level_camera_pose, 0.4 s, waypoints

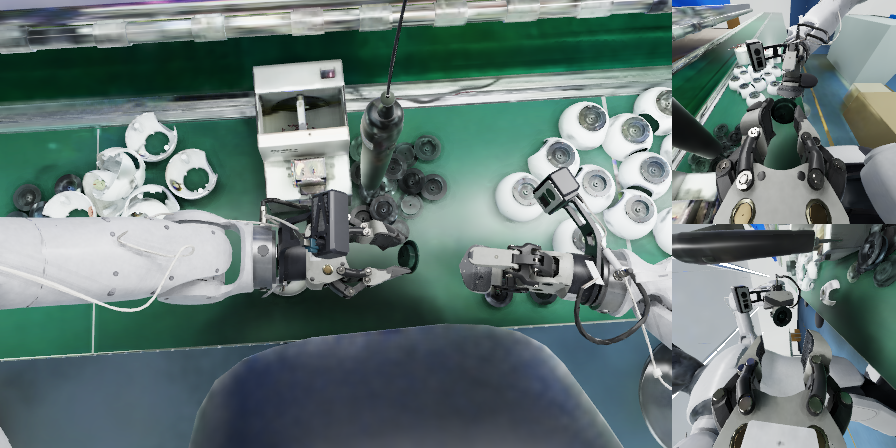R 164 741 116, -99 2 16, 1 100 -4, 54. L 76 733 120, 99 10 3, 4 -4 -100, 26. Camera 904, 0 98 21, 100 0 0
R541685279401502516501600496054 L519683280599510503504496400026

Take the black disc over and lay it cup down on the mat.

R537684279403489521487599491055 L521681280600498500500498400016
